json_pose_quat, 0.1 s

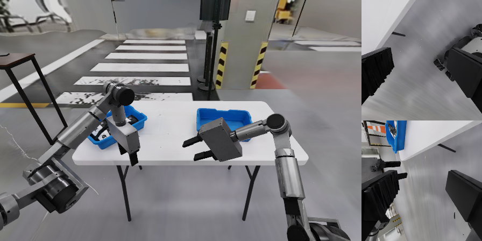R 623 -46 184, 21 77 -60, -16 -58 -80, 63. L 648 206 124, -2 0 -100, -71 -70 1, 72. Base. Camera 170 -1 651, 81 0 -59, 0 -100 1
{"right": {"position": [0.623, -0.046, 0.184], "rotation": [0.444, -0.887, 0.117, -0.059], "gripper": 0.063}, "left": {"position": [0.648, 0.206, 0.124], "rotation": [0.004, 0.922, -0.387, -0.007], "gripper": 0.072}, "base": [0.000, 0.000, 0.000]}

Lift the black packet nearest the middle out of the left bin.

{"base": [0.010, 0.004, 0.000]}
